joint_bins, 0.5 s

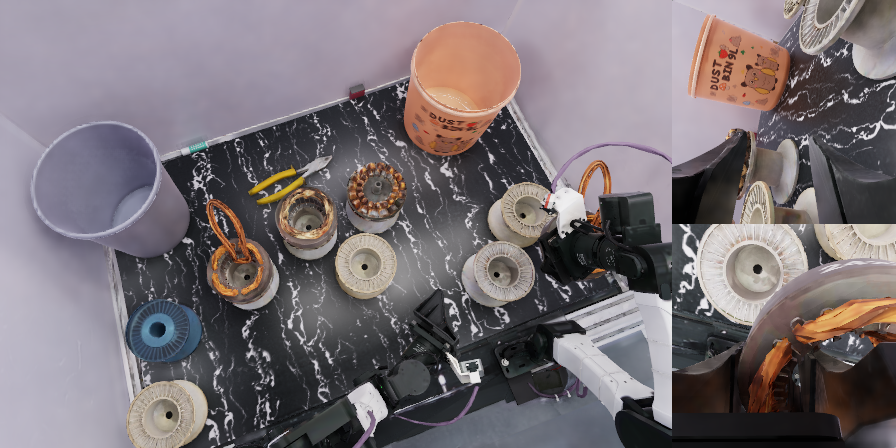R joints -12 57 71 -82 -14 -25, 165 -314 227, 41 14 -90, 28 -96 -2, 35. L joints -78 104 30 69 -16 65, 163 -105 133, 46 -88 -5, -38 -15 -91, 49. Camera 122 145 1045, 29 -11 -95, -33 -94 0

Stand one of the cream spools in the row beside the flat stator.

128 128 128 128 128 128 0 133 75 102 89 99 94 154
